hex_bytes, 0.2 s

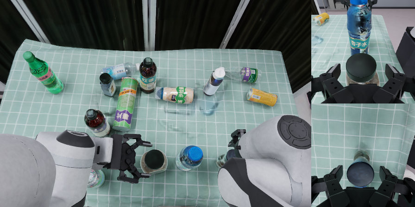R 276 726 104, 0 100 0, 1 0 -100, 70. L 7 740 97, 87 50 -3, -3 -1 -100, 85. Camera 844, 4 93 37, 100 -4 0

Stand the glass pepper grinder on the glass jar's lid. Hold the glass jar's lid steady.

8027FD8408108087FFA597FF7F88AD809802800000
